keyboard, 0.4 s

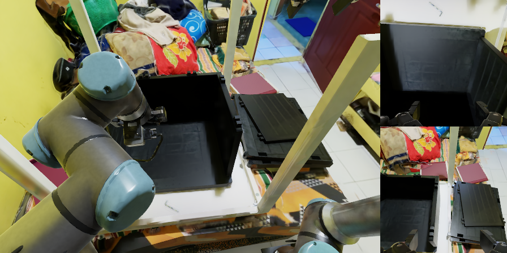R 235 146 407, -6 87 49, 99 0 13, 88. L -141 450 385, -5 89 45, -99 2 -13, 80. Camera 871, 0 77 64, 100 0 0

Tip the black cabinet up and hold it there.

L> d98 f8 w59 k2 e1 x14
